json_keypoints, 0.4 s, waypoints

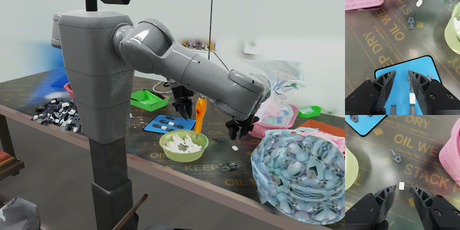R 408 -302 55, 14 28 -95, 89 -46 0, 35. L 446 -8 51, 5 -36 -93, -99 -12 -1, 30. Camera -570 -789 626, 69 60 -40, 65 -76 0
{"right": {"points": [390.5, -334.8, 168.7, 383.2, -289.0, 54.6, 432.3, -314.6, 54.6]}, "left": {"points": [440.5, 35.2, 162.7, 421.3, -11.0, 50.7, 471.3, -4.9, 51.0]}}

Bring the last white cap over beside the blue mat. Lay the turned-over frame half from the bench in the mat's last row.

{"right": {"points": [390.6, -334.8, 168.8, 382.9, -288.9, 54.7, 432.6, -314.9, 54.6]}, "left": {"points": [420.9, -127.2, 162.9, 401.3, -178.1, 53.0, 451.4, -172.2, 53.0]}}
